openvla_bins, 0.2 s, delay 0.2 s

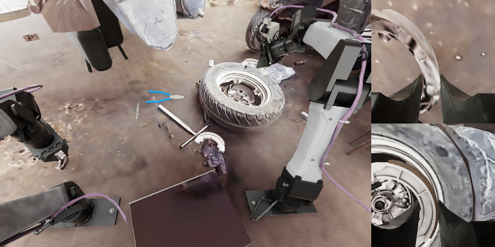R 346 -277 704, -40 -10 91, 81 -50 30, 24. L -430 109 520, -34 41 85, 63 -57 53, 23. Camera 551, 2 -61 -79

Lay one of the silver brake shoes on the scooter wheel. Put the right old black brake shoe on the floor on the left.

133 126 142 126 132 131 0 130 132 130 126 132 131 0
